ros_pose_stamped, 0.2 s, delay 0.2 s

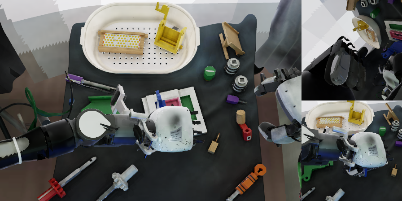R 403 -178 188, 16 56 -81, -92 -22 -33, 52, tips 12 112 82, 15 34 88, 20 76 14, 36 76 4, 53 77 -6. L 355 10 65, -38 -19 -90, 31 -95 7, 7, tips 43 -86 58, 37 -52 61, 22 -65 6, 36 -66 -10, 51 -64 -22. Camera 148 15 843, 36 5 -93, 8 -100 -2
right_pose: {position: {x: 0.4033, y: -0.1783, z: 0.1885}, orientation: {x: -0.774, y: 0.555, z: 0.102, w: 0.288}}
right_gripper: {position: 0.0522}
right_thumb: {thumb_x: 0.0122, thumb_y: 0.1115, thumb_z: 0.0817}
right_index: {index_x: 0.0152, index_y: 0.0338, index_z: 0.0878}
right_middle: {middle_x: 0.0200, middle_y: 0.0761, middle_z: 0.0137}
right_ring: {ring_x: 0.0359, ring_y: 0.0763, ring_z: 0.0041}
right_little: {little_x: 0.0528, little_y: 0.0767, little_z: -0.0059}
left_pose: {position: {x: 0.3550, y: 0.0103, z: 0.0652}, orientation: {x: 0.965, y: 0.145, z: -0.209, w: 0.067}}
left_gripper: {position: 0.0072}
left_thumb: {thumb_x: 0.0429, thumb_y: -0.0863, thumb_z: 0.0580}
left_index: {index_x: 0.0372, index_y: -0.0516, index_z: 0.0609}
left_middle: {middle_x: 0.0221, middle_y: -0.0653, middle_z: 0.0059}
left_ring: {ring_x: 0.0360, ring_y: -0.0660, ring_z: -0.0100}
left_little: {little_x: 0.0510, little_y: -0.0643, little_z: -0.0223}

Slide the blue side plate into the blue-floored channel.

right_pose: {position: {x: 0.4034, y: -0.1782, z: 0.1885}, orientation: {x: -0.774, y: 0.555, z: 0.102, w: 0.288}}
right_gripper: {position: 0.0493}
right_thumb: {thumb_x: 0.0120, thumb_y: 0.1122, thumb_z: 0.0818}
right_index: {index_x: 0.0150, index_y: 0.0329, index_z: 0.0879}
left_pose: {position: {x: 0.3521, y: 0.0092, z: 0.0649}, orientation: {x: 0.964, y: 0.144, z: -0.213, w: 0.066}}
left_gripper: {position: 0.0260}
left_thumb: {thumb_x: 0.0431, thumb_y: -0.0925, thumb_z: 0.0599}
left_index: {index_x: 0.0379, index_y: -0.0474, index_z: 0.0625}
